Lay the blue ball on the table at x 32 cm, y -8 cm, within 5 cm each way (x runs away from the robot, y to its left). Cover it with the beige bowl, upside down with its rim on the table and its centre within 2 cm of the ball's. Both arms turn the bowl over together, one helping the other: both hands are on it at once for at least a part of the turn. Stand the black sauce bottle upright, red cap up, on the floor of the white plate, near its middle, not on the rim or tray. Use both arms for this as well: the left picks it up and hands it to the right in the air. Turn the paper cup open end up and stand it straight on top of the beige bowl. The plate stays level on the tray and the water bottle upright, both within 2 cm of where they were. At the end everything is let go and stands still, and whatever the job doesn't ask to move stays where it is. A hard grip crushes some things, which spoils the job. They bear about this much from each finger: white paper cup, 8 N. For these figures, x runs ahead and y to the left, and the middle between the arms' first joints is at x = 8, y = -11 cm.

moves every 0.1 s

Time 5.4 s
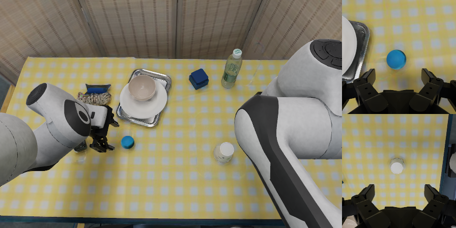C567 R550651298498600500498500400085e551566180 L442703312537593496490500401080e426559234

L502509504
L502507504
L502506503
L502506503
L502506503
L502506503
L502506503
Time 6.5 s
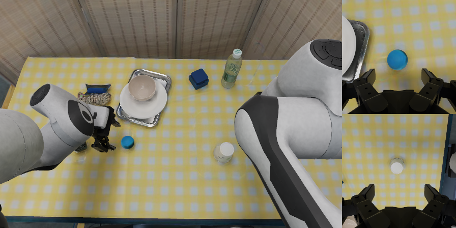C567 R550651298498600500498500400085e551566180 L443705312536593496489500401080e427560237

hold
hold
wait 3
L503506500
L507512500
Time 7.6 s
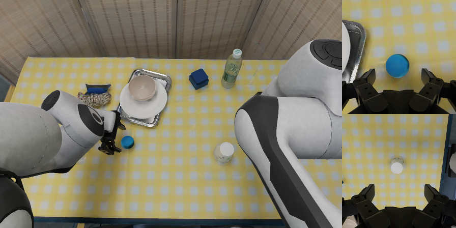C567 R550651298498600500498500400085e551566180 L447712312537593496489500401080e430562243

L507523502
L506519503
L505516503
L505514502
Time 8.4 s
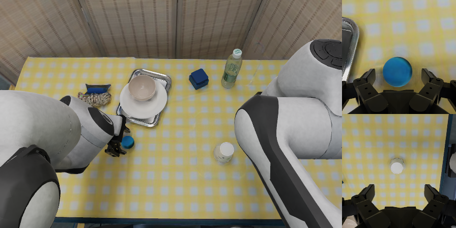C567 R550651298498600500498500400085e551566180 L450720312536593496489500401080e434566251

L504509501
L503507501
L501505501
L500502502
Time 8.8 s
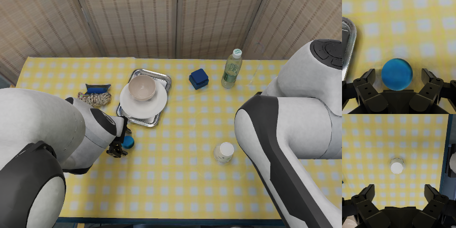C567 R550651298498600500498500400085e551566180 L451722311536593496489500401080e435567253

L500500502
L500499502
L500499502
hold
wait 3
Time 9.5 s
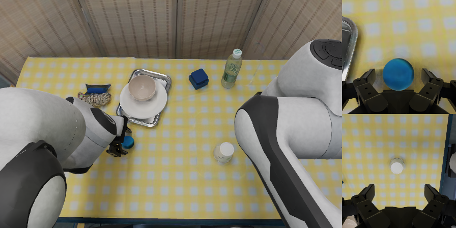C567 R550651298498600500498500400085e551566180 L451722312536593496489500401080e435567253

hold
hold
L500500500500500500460
L500500500500500500460
L500500500500500500460
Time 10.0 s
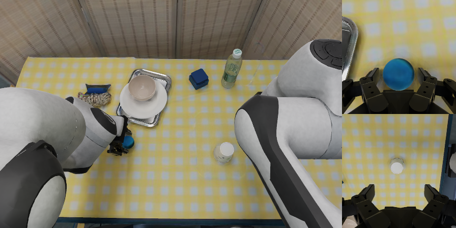C567 R550651298498600500498500400085e551566180 L451722312536593496489500401062e435567253

L500500500500500500460
L500500500500500500460
L500500500500500500460
L500500500500500500460
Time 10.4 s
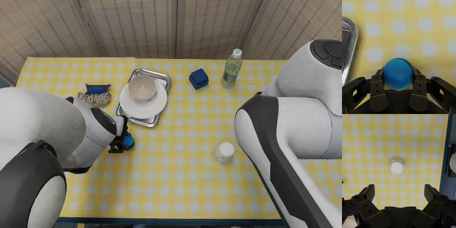C567 R550651298498600500498500400085e551566180 L451722312536593496489500401041e435567253

L500500500500500500460
L500500500500500500460
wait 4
L503489496
L506479492
L515472482
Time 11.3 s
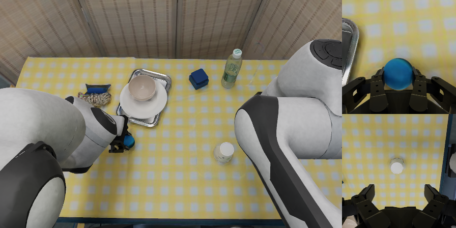C567 R550651298498600500498500400085e551566180 L452721312536593496489501401041e435567252

L524468471
L529468462
L532473455
L531479453
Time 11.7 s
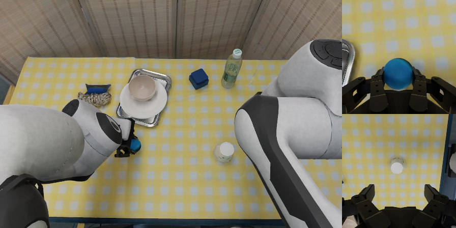C567 R550651298498600500498500400085e551566180 L459715307537593496488501401041e434563244

L530484452
L531490453
L531495453
L530498455
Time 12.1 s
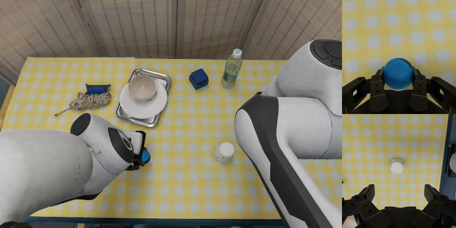C567 R550651298498600500498500400085e551566180 L469713293537593496488500401041e436560236

L527505459
L522509466
L516511472
L511512478
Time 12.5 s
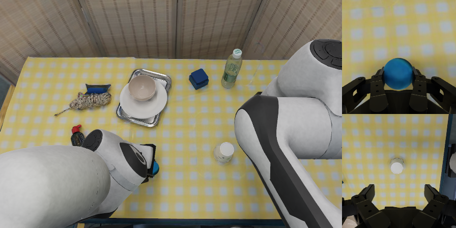C567 R550651298498600500498500400085e551566180 L477715284537593496490500401041e439560234

L508512483
L505510488
L503510492
L503510495
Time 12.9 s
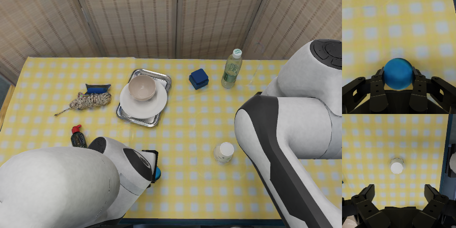C567 R550651298498600500498500400085e551566180 L478718280537593496489500401041e441561235

L503510497
L504511498
L505511498
L505511498
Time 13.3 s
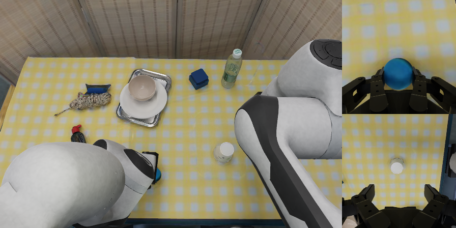C567 R550651298498600500498500400085e551566180 L478720280537593496490500401041e443562238

L504508499
L503506499
L503503500
L503502500
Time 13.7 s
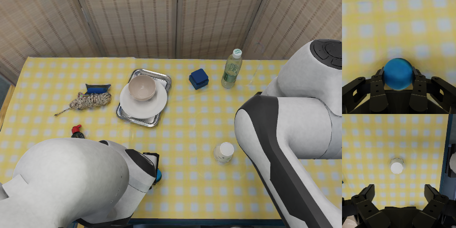C567 R550651298498600500498500400085e551566180 L479722279537593496489500401041e444563240

L503501500
L503501500
L502501500
L502500500
L502500500
L502500500
L502500500
L502500499
L502501499
hold
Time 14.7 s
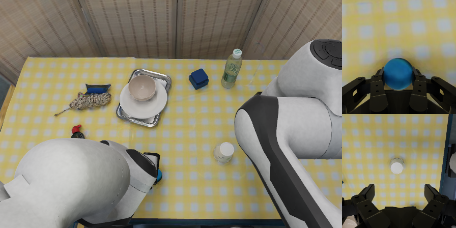C567 R550651298498600500498500400085e551566180 L479722279536593496489500401041e444563240

hold
hold
hold
R500500500500500500495 L500501501500500500539
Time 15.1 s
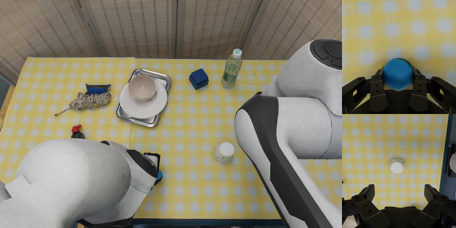C567 R550651298498600500498500400085e551566180 L479722279536593496489500401041e445563240

R500500500500500500495 L500500501500500500539
L500500501500500500539
L499500501500500500531
L499500501500500500522
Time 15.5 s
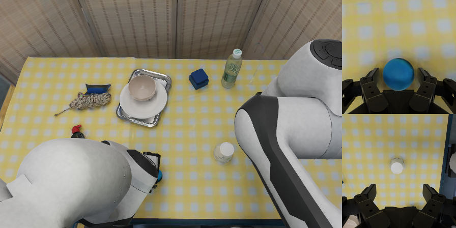C567 R550651298498600500498500400080e551566180 L480722279536593496489500401071e445563240

L499500501500500500514
L499500501500500500505
hold
hold
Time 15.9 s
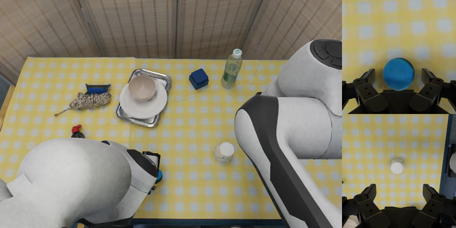C567 R550651298498600500498500400080e551566180 L479722279536593496489500401080e445563240

hold
hold
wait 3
R502506501501501504500 L496488502
R504512501501502509500 L492477504
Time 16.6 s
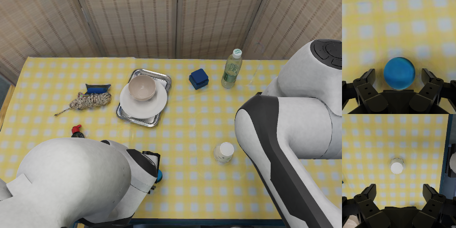C567 R550651298497600500497500400080e551566180 L479722280536593496488500401080e444563239

R500520506502503514500 L486466511
R495527511502503517500 L481457515
R490531515502503518500 L477452516499497497500
R482534520502503518500 L475454518498497493500
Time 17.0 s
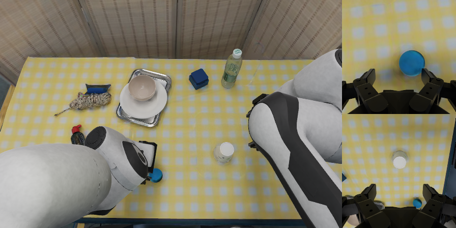C567 R550656301482598503492502400080e553564183 L475713288535594497486501401080e438560233

R476535525502502518500 L474459520497497490500
R473535528502502518500 L474464522496497488500
R479527522501501513500 L481475514496498491500
R478527523501502513500 L484479519496498490500
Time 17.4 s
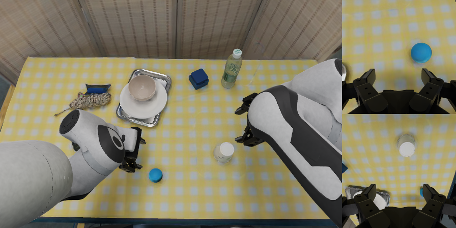C567 R544664306468594506489503401080e557561191 L468705295542591496489501401080e430558228

R476527526501502513500 L487482525497500489500
R471529531502502515500 L485482532497500488500
R479524525501501511500 L486487526497501491500
R479526528501501510500 L484491529497501491500
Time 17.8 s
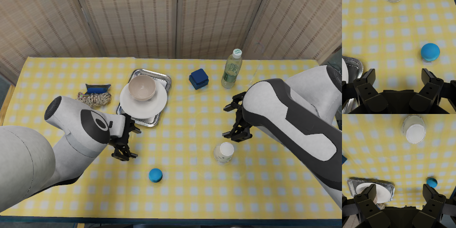C567 R536670313454588509486503401080e559559203 L464699305551586496491501400080e428559230

R477525531501502511500 L485494532496502490500
R472527535502502512500 L484494537496502488500
R479524528501501509500 L486497530496502491500
R479526529501501508500 L485499532496502491500
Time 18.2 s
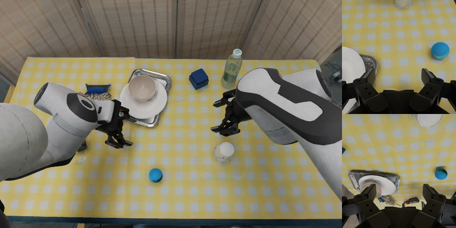C567 R528676320444582511483502401080e558557215 L460697315559581495491501400080e428560238

R477527532501502509500 L486500534496502490500
R473528536502502510500 L486499539496502488500
R480525529502501507500 L488499531497502490500
R479526529501501507500 L488500534497501489500
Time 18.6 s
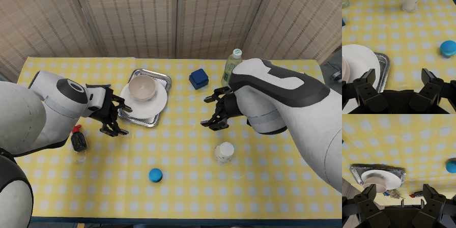C567 R521681327436576515480502402080e554558228 L455697326565576493490500400080e428564248

R476526531501501509500 L489501536497501488500
R470527534502502512500 L489500542497501486500
R477523528502501509500 L491500534497500488500
R476526528501500509500 L491502537497500487500
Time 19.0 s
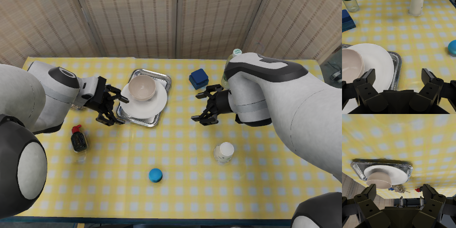C567 R514686334430569518477502403080e549560240 L452697336571570492490499401080e426570258

R472526529501500509500 L492503539497500486500
R467526533502501512500 L491502545497500484500
R473523527502500509500 L493502536498501487500
R472526527502500509500 L493504538498501486500
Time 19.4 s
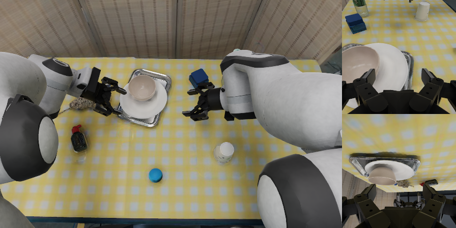C567 R507691341424561520475500403080e543565250 L449699346578562490490498401080e424578269

R471526529502501510500 L495505541498501485500
R467527532502502512500 L495505546497500483500
R474523526502501509500 L496504537498500485500
R474525527502501510500 L496508538497500484500
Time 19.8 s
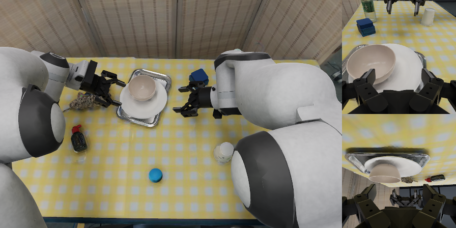C567 R499696347419555522473499404080e539570259 L447702356583555490489498401080e421587278

R473525529503502512500 L498510539497500483500
R469526533503503514500 L500511544497500481500
R476523527503502511500 L500507536497500484500
R475525526502502511500 L503508528497500487500
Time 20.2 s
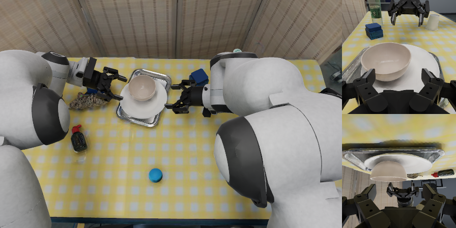C567 R490702354414545525471498404080e536578268 L447708366590543489488498401080e416601287

R475523526503502512500 L505506521497500490500
R474521526503502512500 L507503517497499492500
R477521524503502511500 L507500514497499493500
R482518520503501509500 L505496511497499494500
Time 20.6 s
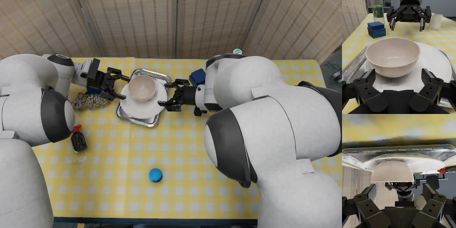C567 R483706359411536527469496405080e533585275 L449713370591540488488498401080e415609290

R485516517502501507500 L502491508497499494500
R488513514502501505500 L499488506497498495500
R489510513502501504500 L498485505497498495500
R490509511502501504500 L498484504497498495500
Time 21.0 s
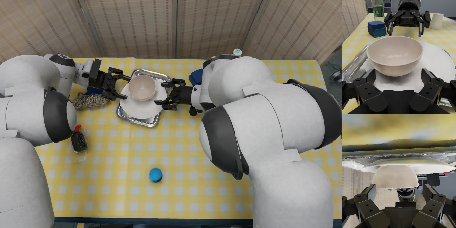C567 R480709362410533528469495405080e532589279 L450714371591539488487498401080e414611291

R490508510502501504500 L498485504497498495500
R491509509502501503500 L499485503497498495500
R491509509502501503500 L499485503497498495500
R493509508502501503500 L499485503497498495500
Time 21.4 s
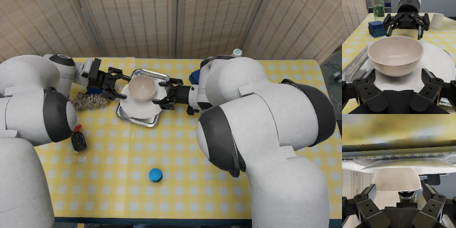C567 R477710363410532528469495405080e531591280 L449714371591539488488499401080e414611291

R495508507502501503500 L499485503497498495500
R497507506502500502500 L499485503497499495500
R498505505502500502500 L499487502497499496500
R499504504502500502500 L499492502498499497500
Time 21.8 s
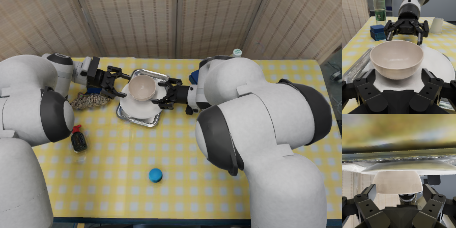C567 R477711364409532528469495405080e531592281 L449712372592537488488497401080e413611291

R499504503 L500495500
R499504503 L501496500
R499504503 L501497500
R499504503 L501497500
R499504503 L501497500
R499504503 L500497500
R499504503 L500497500
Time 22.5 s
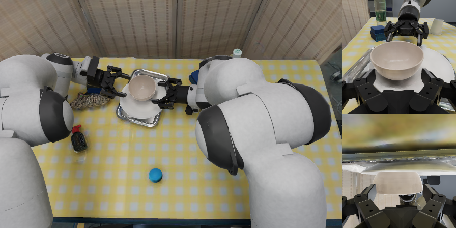C567 R476712364409531528469495405080e531593281 L449711372593536488489497401080e413611291

R500503502 L500497500
R500501502 L500498500
hold
R499498501
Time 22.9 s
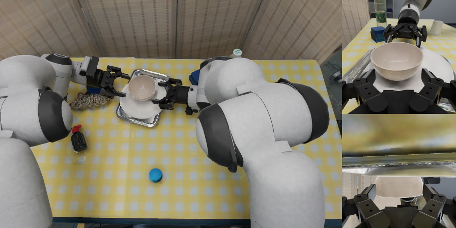C567 R477713365409530529469496405080e532594282 L449711372593535488489496401080e412611291

R499498500
R499498500
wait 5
R494498501 L506499500
R488498503 L513499500
R485498504499500499500 L517499499499500499500
R484499505 L518500498
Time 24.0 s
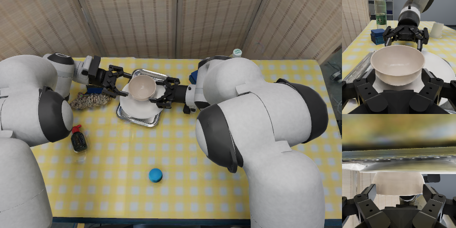C567 R474711366408528529469496405080e531594282 L452710372594533488489496401080e413611291

R485501506498501497500 L517501498
R486503506497501496500 L515502497
R487503503497500497500 L513502497
R487503503497500497500 L513503496
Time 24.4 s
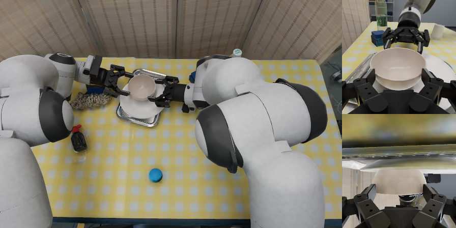C567 R473711367409529529469497405080e531594282 L453709372594532488489496401080e413612291

R487492502497500497500 L513493496499500499500
R486482502497500496500 L513484496498500497500
R486471502498500497500 L513474495497500489500
R485460500499500499500 L513466494497501481500
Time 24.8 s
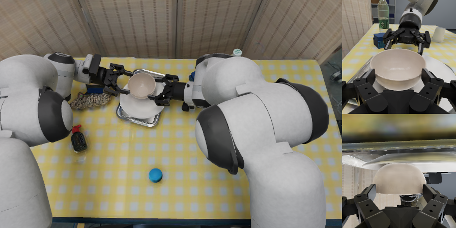C567 R473708368409529530468497405080e531593281 L453706374595528490491495401080e412612291

R485457498495501505500 L513463492491501478500
R486458496491501510500 L514467490486503478500
R487463495485503514500 L516474490480504483500
R489466496481504517500 L518479490477504487500
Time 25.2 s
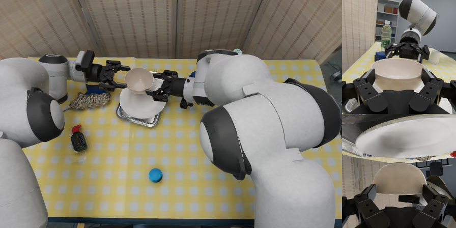C567 R471700368408524530466488407080e533589279 L452696374599509490492484402080e407614290

R491470497477504515500 L519484491474505494500
R491471498474505513500 L519486492473506499500
R490474499472504510500 L518489491472507502500
R490476499471503509500 L518490490471508503500
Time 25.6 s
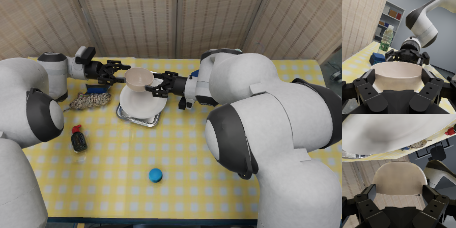C567 R471695368406519530465462414080e535588278 L452692375599505488491459409080e406616291

R490481497470503508500 L518495487471508503500
R491485496470502507500 L519499485471509504500
R492489492470502507500 L520502480471508503500
R493491489470502507500 L521503476471508503500
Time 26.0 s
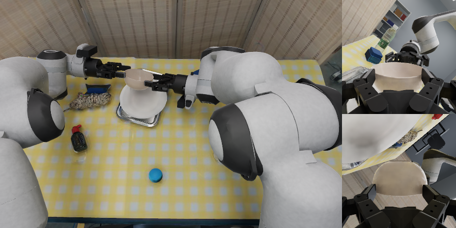C567 R471693368406518529466440427080e536587278 L452690376599504487492437423080e406617291

R493492484470501508500 L522503471471507504500
R493492480470501508500 L523502467471507504500
R494492476470500509500 L523500461471506504500
R494491472469500509500 L524498457471505505500
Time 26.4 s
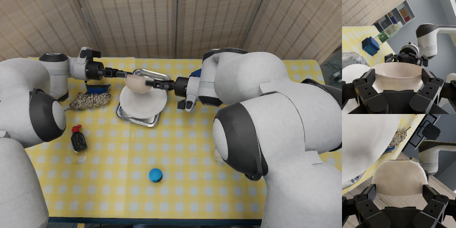C567 R472693365405517527471418450080e538586277 L454693373599503485494416446080e407616291

R495491468469499509500 L524496453471503506500
R495490465470499509500 L525493451471502507500
R495490463470498509500 L525492448471502509500
R496492460470497509500 L526492447471501510500
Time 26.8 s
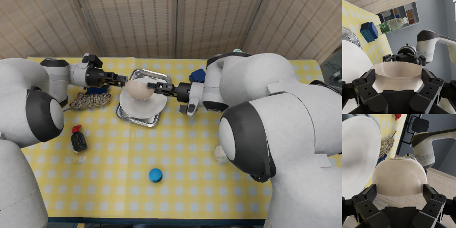C567 R474693358404514524480405475080e540584276 L455693365599503485498404472080e408610289

R497493458469496508500 L527493445471502510500
R498494456469496507500 L527494443472502511500
R498494454469495507500 L527494441472502510500
R498494452469495506500 L527494440471501510500
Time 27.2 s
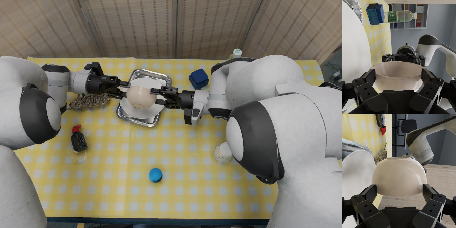C567 R476693348403511520489401502080e542582275 L457693355599506485506400500080e411602286

R498494450469495506500 L526494438471501509500
R498494449469494505500 L526494437471501508500
R498494447469495504500 L526494436471500508500
R498494447469495503500 L526494436472499507500
